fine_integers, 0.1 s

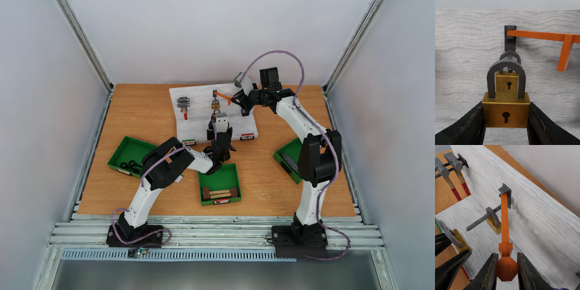R 490 -67 217, 45 69 -57, 83 -55 0, 18. L 446 5 146, 99 13 0, 13 -99 0, 36. Camera -156 5 951, 50 0 -86, 0 -100 1
49006,-6701,21732,-21564,-11551,-11301,1845,44645,456,14629,-21515,-1440,-21533,3578

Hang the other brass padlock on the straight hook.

49009,-6703,21755,-21557,-11552,-11311,1820,45243,321,13780,-21966,-1256,-21083,0
